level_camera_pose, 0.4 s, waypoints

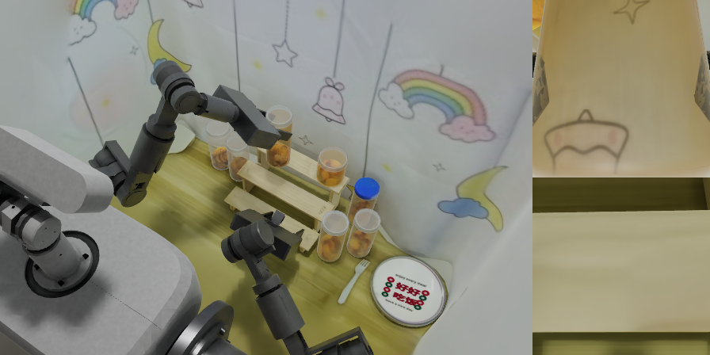R 41 1118 622, 39 71 59, 83 0 -56, 94. L 21 864 760, 59 71 39, -55 0 83, 64. Camera 1176, -1 82 57, 100 1 0
R510780406539571559583500444094 L505716440559571539445500583064

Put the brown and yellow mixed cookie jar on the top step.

R510779406539571559583500444094 L520719443559571540444500583053
